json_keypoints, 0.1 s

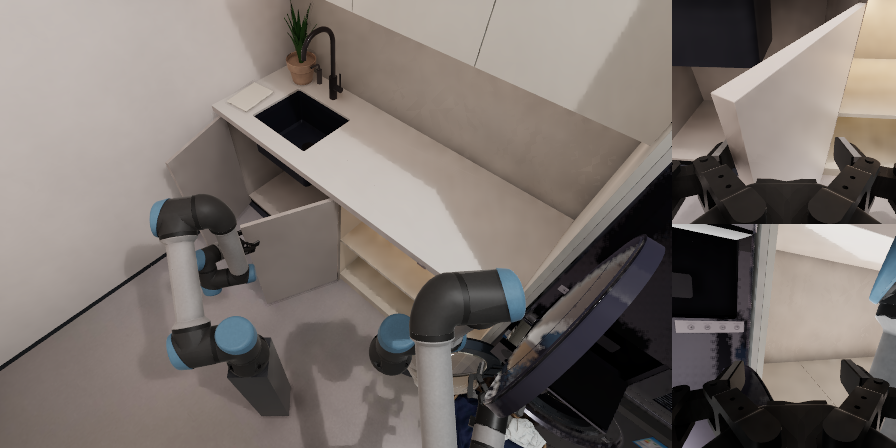R -135 -507 1050, 91 -39 11, 40 90 -15, 85. L 532 312 734, 69 -59 -43, -65 -76 -1, 85. Camera -414 -53 2114, 59 -1 -81, -1 -100 0
{"right": {"points": [-244.3, -460.3, 1036.0, -155.9, -554.4, 1057.6, -113.5, -459.8, 1041.5]}, "left": {"points": [449.4, 383.0, 785.0, 497.4, 272.7, 733.3, 566.0, 352.2, 734.2]}}

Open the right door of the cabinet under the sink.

{"right": {"points": [-244.6, -460.2, 1036.1, -156.1, -554.4, 1057.5, -113.7, -459.7, 1041.4]}, "left": {"points": [432.7, 375.9, 783.7, 483.2, 266.5, 732.4, 549.9, 347.4, 732.8]}}
